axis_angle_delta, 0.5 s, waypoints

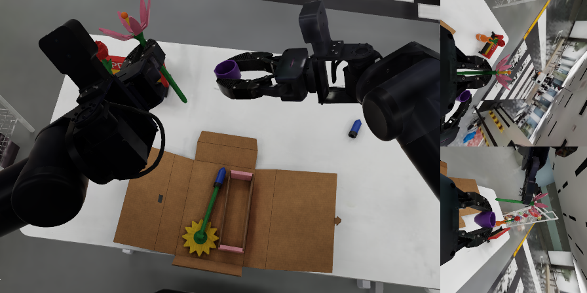R 535 60 306, 14 91 -40, 95 -24 -21, 43. L 509 196 396, 87 6 -48, 31 -84 44, 10. Camera 141 28 926, 37 4 -93, 12 -99 0

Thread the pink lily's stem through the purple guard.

right position: 0.2 -0.2 -0.2; rotation: -0.81 0.15 -0.57 0.7; gripper: 0.0
left position: 3.4 -4.4 3.5; rotation: 0.29 -0.67 -0.68 10.8; gripper: 0.0
